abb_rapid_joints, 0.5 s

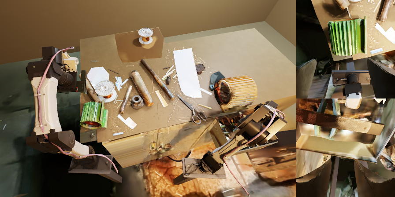R joints -50 111 71 -39 1 15, 232 -577 157, 10 -15 -98, -91 -42 -3, 39. L joints 12 86 111 -88 6 10, 275 358 455, 45 0 -89, 1 -100 1, 87. Camera -149 -11 1064, 54 2 -84, 4 -100 0
T_ROB_R: MoveAbsJ [-50.1,111.4,71.4,-39.4,1.3,15.2], vmax, fine, tool0;
T_ROB_R: g_MoveTo 38.8;
T_ROB_L: MoveAbsJ [11.9,86.2,110.5,-87.9,5.6,10.1], vmax, fine, tool0;
T_ROB_L: g_MoveTo 87.0;

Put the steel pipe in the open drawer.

T_ROB_R: MoveAbsJ [-42.4,92.5,57.5,-38.1,4.0,21.2], vmax, fine, tool0;
T_ROB_R: g_MoveTo 38.3;
